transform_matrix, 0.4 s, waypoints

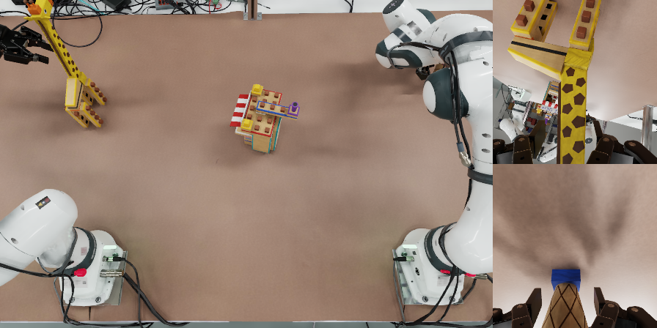R 653 -664 43, -19 -68 -71, 96 -27 0, 63. L 581 653 251, -9 -88 -47, 97 2 -23, 57. Camera -89 23 1038, 35 1 -94, 0 -100 -1
right matrix: 0.193 0.963 -0.189 0.653 0.683 -0.271 -0.679 -0.664 -0.704 0.002 -0.710 0.043; gripper: 0.063
left matrix: -0.215 0.972 -0.094 0.581 0.478 0.021 -0.878 0.653 -0.851 -0.234 -0.469 0.251; gripper: 0.057

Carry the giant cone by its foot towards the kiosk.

right matrix: 0.194 0.963 -0.186 0.643 0.684 -0.269 -0.678 -0.685 -0.703 0.004 -0.711 0.021; gripper: 0.062
left matrix: -0.216 0.972 -0.094 0.581 0.479 0.022 -0.878 0.653 -0.851 -0.234 -0.470 0.251
